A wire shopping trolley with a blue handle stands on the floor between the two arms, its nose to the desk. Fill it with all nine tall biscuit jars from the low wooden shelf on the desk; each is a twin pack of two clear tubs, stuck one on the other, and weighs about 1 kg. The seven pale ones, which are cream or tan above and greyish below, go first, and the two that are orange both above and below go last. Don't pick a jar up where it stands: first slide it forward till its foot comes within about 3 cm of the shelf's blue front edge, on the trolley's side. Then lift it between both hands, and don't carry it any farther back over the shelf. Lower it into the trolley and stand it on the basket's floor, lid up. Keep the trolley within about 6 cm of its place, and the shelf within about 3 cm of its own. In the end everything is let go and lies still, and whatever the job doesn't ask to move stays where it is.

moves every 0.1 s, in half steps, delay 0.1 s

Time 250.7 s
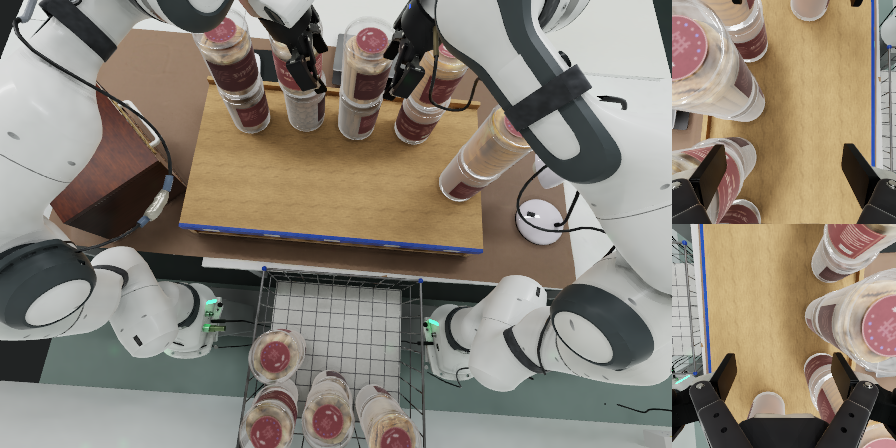C574 R530631359473596502506499600087e601604257 L502632362543590500498501400088e404606270

R559500582497506486500 L525498582498512500500
R563498586499506486500 L525496584498512500500
R563498578499506486500 L520498574498512500500
R558498568499506486500 L519500566498512500500
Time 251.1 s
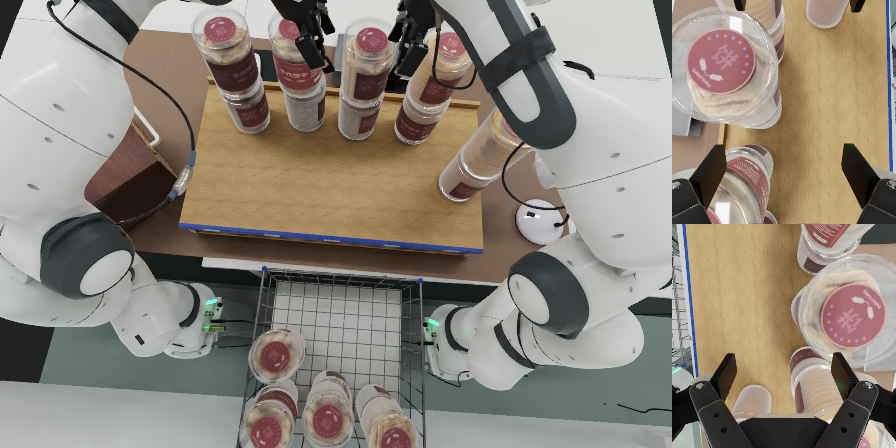C574 R533632370476597501505500600087e591607265 L506632373545589500498501400088e413608277

R554496557499506486500 L518500554498512502500
R555494548499508488500 L513498545498512502500
R555492540499508490500 L510498537498512502500
R556492534499508490500 L507498531498512502500
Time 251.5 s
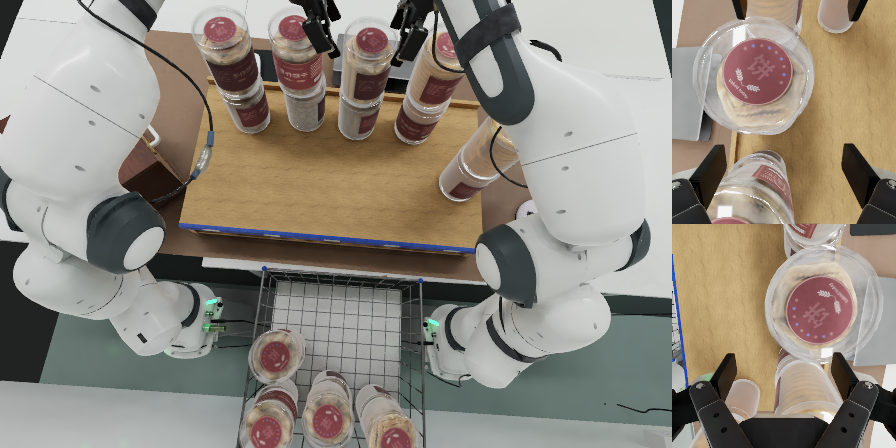C574 R535633378480598501505500600087e584611274 L509632381546589499498500400088e419612285

R555490526497508492500 L505500528498512502500
R555490524497508492500 L505500524500512502500
R555490522499508492500 L504502522500512502500
R555490522499508492500 L504502520500512502500
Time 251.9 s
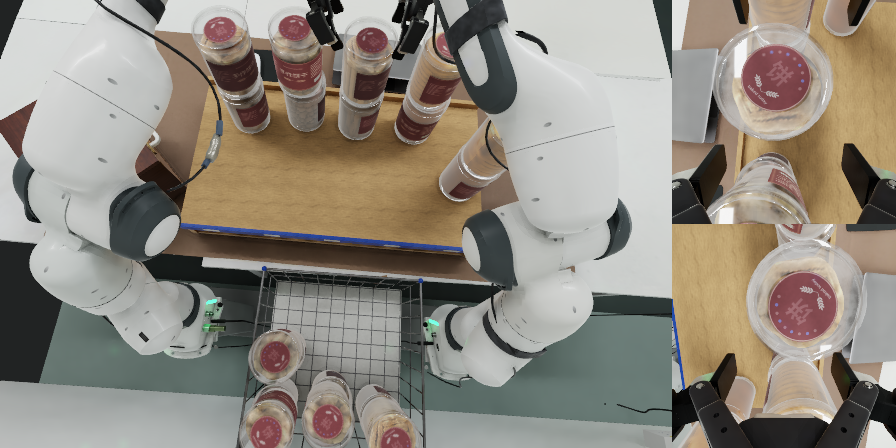C574 R536633382481598501505500600087e582615279 L510632385546589499498500400088e422614289

R552490519499508492500 L502502516498512502500
R550490513497508494500 L499504510498512502500
R549488507499508494500 L497504506498512502500
R549488503499508494500 L496504502498512502500
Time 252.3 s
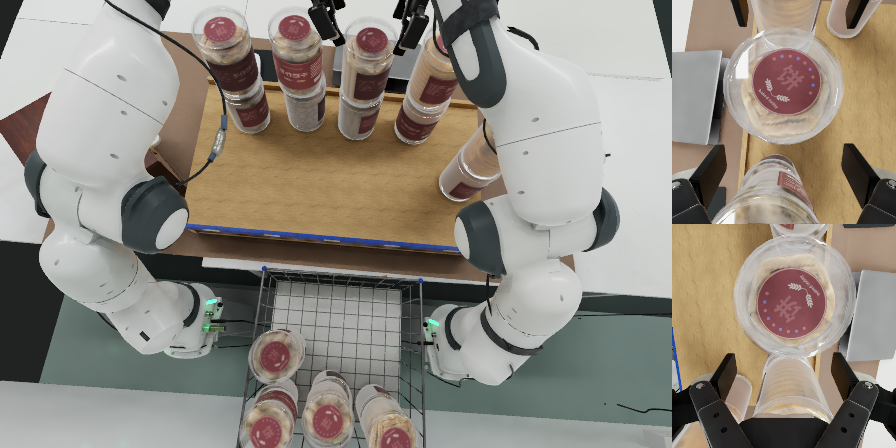C574 R536633384483598501505500600087e580617283 L511632387546589500498500400088e424616291

R548488499500508496500 L496504500498512502500
R550488499498508496500 L496504498498512502500
R544490497498506496500e518494500 L496502500500510502500
R532492497 L498500502500508502500
